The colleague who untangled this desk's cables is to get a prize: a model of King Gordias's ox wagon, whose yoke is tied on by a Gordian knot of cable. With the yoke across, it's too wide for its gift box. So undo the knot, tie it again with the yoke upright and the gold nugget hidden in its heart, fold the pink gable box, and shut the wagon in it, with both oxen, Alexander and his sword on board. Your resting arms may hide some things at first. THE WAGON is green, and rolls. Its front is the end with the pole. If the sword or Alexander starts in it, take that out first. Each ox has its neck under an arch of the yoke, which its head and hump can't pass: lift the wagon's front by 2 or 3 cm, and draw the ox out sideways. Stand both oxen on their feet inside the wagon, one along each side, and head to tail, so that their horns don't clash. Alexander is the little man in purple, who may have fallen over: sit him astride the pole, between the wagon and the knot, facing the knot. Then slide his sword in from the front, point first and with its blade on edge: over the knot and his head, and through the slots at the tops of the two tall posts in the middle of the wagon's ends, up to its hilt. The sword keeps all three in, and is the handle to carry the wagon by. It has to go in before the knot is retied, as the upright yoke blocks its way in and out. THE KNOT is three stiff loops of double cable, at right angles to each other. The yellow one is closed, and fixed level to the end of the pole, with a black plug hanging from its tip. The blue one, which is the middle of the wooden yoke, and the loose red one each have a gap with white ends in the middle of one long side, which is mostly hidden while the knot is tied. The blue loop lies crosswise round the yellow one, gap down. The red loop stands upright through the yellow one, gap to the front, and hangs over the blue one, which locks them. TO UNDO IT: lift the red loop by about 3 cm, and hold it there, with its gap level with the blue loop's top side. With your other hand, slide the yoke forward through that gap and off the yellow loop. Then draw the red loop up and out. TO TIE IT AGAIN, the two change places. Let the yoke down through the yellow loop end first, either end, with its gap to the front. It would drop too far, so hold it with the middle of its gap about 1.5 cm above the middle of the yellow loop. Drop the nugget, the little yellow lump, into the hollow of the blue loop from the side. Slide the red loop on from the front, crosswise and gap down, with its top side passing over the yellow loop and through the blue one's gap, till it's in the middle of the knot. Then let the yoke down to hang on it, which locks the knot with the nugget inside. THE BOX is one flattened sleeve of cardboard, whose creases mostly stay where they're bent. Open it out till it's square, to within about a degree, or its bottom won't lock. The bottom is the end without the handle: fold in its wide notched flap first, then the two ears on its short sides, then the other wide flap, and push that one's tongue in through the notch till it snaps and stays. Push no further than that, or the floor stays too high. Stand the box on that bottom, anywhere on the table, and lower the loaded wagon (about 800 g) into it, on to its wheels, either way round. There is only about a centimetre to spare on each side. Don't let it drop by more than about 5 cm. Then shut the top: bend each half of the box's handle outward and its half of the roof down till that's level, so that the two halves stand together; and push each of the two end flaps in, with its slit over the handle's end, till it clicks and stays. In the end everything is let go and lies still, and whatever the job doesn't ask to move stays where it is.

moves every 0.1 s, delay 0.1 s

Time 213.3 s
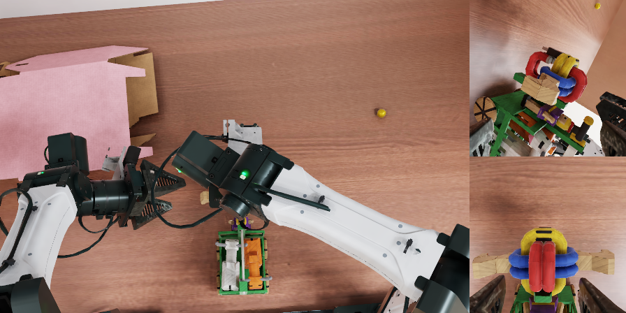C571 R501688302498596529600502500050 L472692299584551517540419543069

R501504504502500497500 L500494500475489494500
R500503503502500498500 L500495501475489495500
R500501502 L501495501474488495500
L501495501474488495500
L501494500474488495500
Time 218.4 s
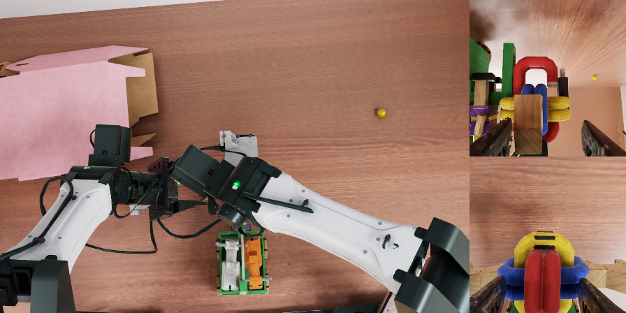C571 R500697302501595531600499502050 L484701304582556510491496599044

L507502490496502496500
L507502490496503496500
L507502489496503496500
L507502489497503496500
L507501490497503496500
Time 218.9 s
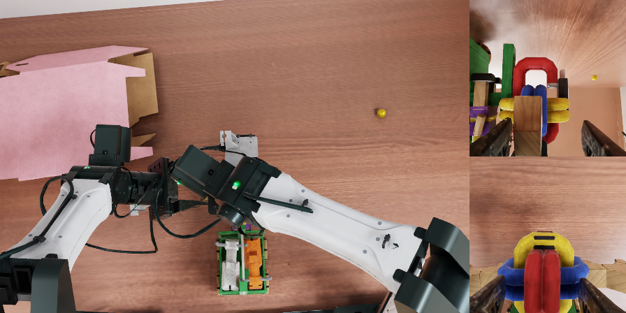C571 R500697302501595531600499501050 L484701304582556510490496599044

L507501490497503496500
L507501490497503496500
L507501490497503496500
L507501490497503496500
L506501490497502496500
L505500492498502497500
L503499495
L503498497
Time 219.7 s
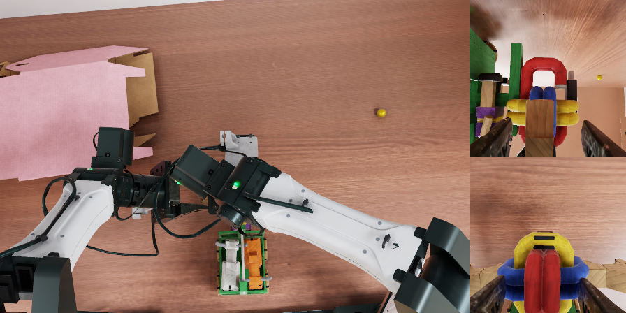C571 R500697302501595531600499501050 L485701303583555508492499600044

L502499497
L502499497
L502499497
L502499497
L502499497
L502499497
L501499498
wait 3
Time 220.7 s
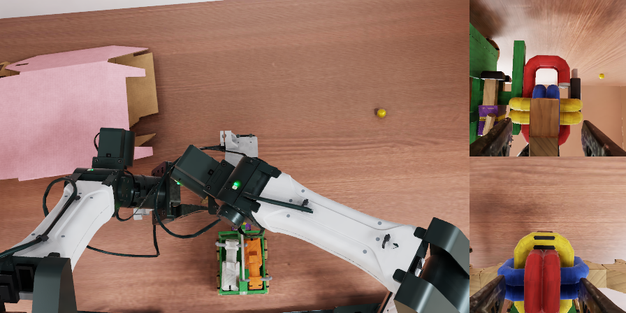C571 R500697302501595531600499501050 L486701302584554507492499600044

hold
R500500500500500500495 L500500500500500500495
R500500500500500500495 L500500500500500500495
R500500500500500500495 L500500500500500500495
R500500500500500500495 L500500500499500500495
R500500500500500500495 L500500500499500500495
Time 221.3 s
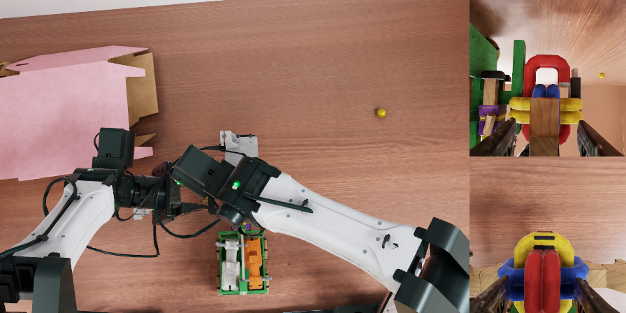C571 R500697302501595531600499501042 L486701302584554507493499600037

R500500500500500500495 L500500500500500500495
R500500500500500500495 L500499501500500500495
R500500500500500500495 L500500500500500500495
R500500500500500500495 L500500501500500500495
R500500500500500500495 L500500501500500500495
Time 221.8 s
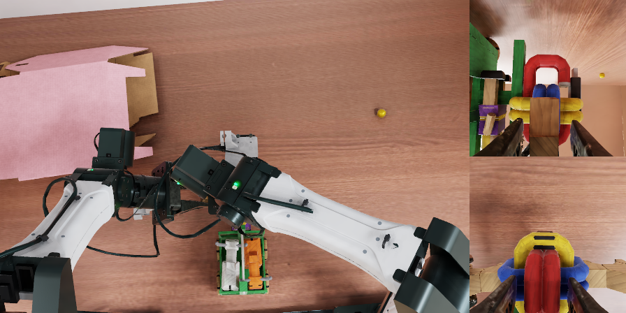C571 R500697302501595531600499501033 L486701302584554507493499600028

R500500500500500500495 L500500500500500500495
R500500500500500500495 L500500500500500500495
R500500500500500500495 L500500500500500500495
R500500500500500500495 L500500500500500500495
R500500500500500500495 L500500500500500500495
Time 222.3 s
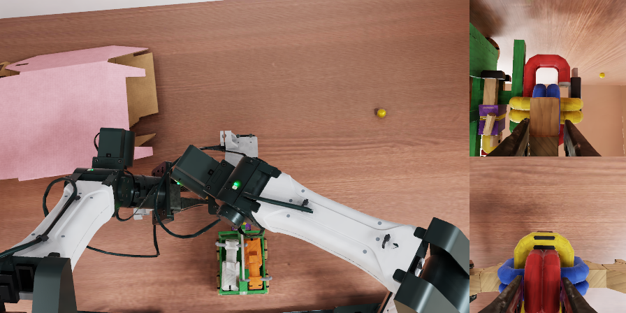C571 R500697302501595531600499501025 L486701302584554507493499600020

R500500500500500500495 L500500500500500500495
R500500500500500500495 L500500500500500500495
R500500500500500500495 L500500500499500500495
R500500500500500500509 L500500500499500500495
L500500501500500500495
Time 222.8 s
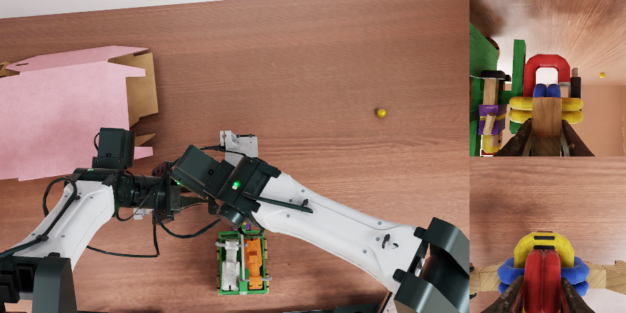C571 R500697302501595531600499501023 L486701302584554507493499600016

L500500501500500500509
hold
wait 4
R498486501502500502500
R496476502502500503500
R496472503503500504500
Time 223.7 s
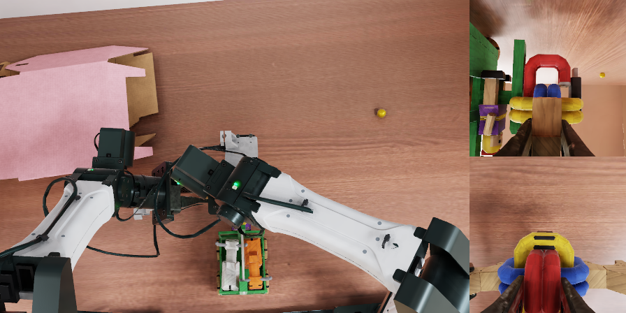C571 R500697302501595532600498501024 L486701302584553507493499600016

R494468504503500505500
R494467503503500506500
R494464503503500506500
R495464503504500506500
R494467503504500506500
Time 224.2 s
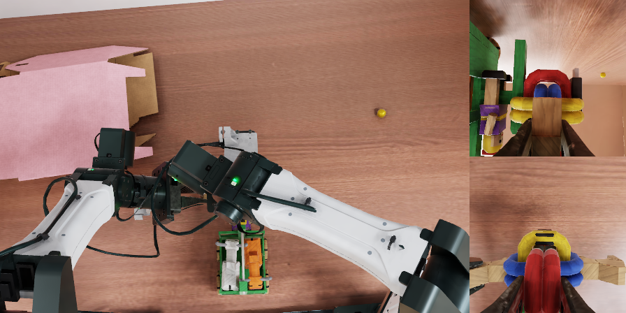C571 R500692302502595531600498501024 L486701302584553506493499600016

R495476503503500505500
R496482503503500504500
R497486502502500504500
R498489502501500503500
R499492501501500501500
R499494501
R499494501
R499494501
R499494501
R499494501
R499494501
R499494500
R499494500
R498494501
R499494501
R499494501
R499494501
R499494501
R499494501
R498494501
R498494502
R498495501
R498495501
R499495501
R499495501
R499495501 L500499505
R499495501 L500499510
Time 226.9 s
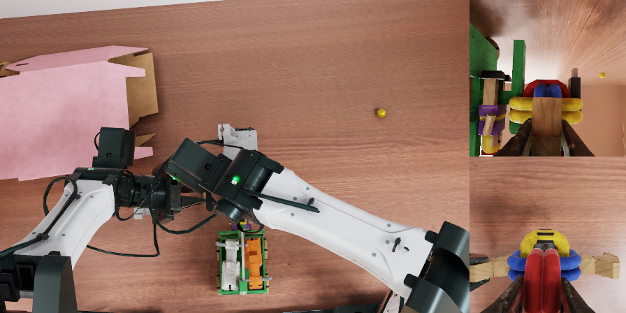C571 R500690302502595532600498501024 L486701302584554507493499600016

R499495501 L500499514500501500500
R499496501 L500500514
R499496501 L501500512500502499500
R499497501 L501500510
R499498501 L501500509500503499500
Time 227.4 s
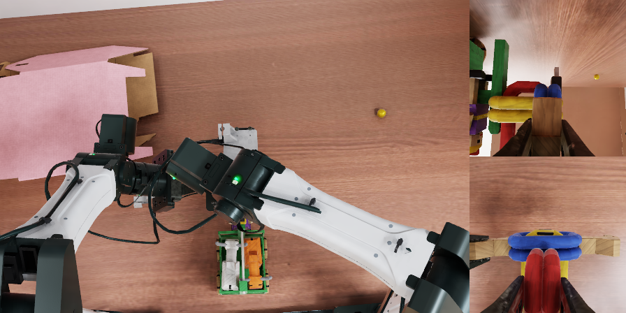C571 R500690302501595532600498501024 L486701308583556506494499600016

L501500508
L501500508
L501500509
L501500508
L501500506
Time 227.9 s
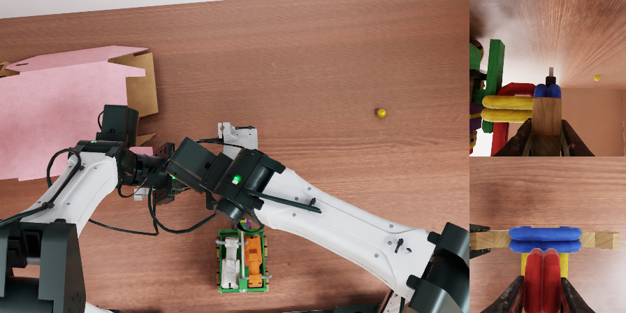C571 R500689303501594533600498501024 L486701310583556504496500600016

L501500503
hold
hold
hold
hold
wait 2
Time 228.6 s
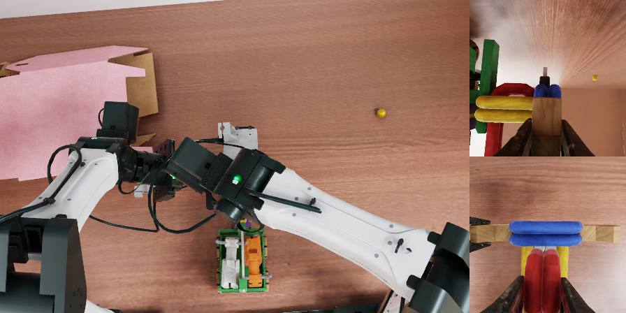C571 R500689303501594533600498501024 L486701311583556504496500600016

hold
hold
hold
hold
hold
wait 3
